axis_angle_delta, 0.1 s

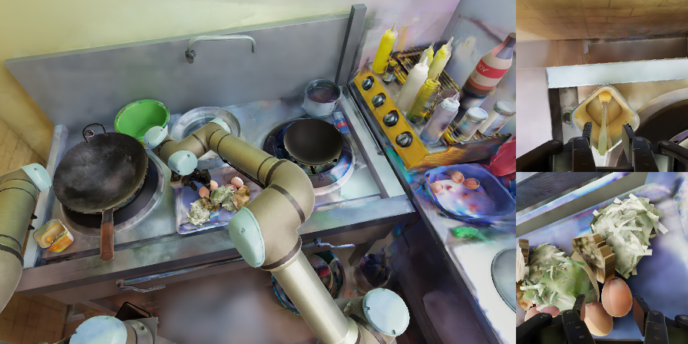R 523 141 71, -5 -30 -95, 15 94 -31, 54. L 380 688 173, -1 0 -100, 100 3 -1, 35. Camera -121 -46 1085, 56 -3 -83, -9 -100 -2

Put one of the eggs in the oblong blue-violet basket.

right position: -0.1 0.1 -3.2; rotation: -0.98 0.21 0.01 2.4; gripper: 5.4
left position: 0.0 0.0 0.0; gripper: 3.4
